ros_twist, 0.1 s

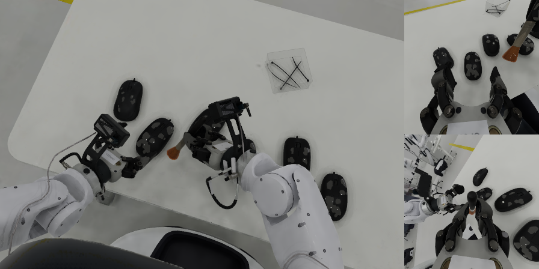R 439 101 152, 31 86 -41, 62 -51 -59, 14. L 411 213 85, 83 -34 -45, -38 -92 1, 80. Camera 137 -27 1121, 31 10 -95, 31 -95 0

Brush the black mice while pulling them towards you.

right_twist: {linear: {x: -0.013, y: 0.005, z: -0.013}, angular: {x: 0.07, y: 0.04, z: 0.03}}
right_gripper: {position: 0.000}
left_twist: {linear: {x: 0.001, y: -0.010, z: -0.009}, angular: {x: 0.03, y: 0.01, z: 0.00}}
left_gripper: {position: 0.080}
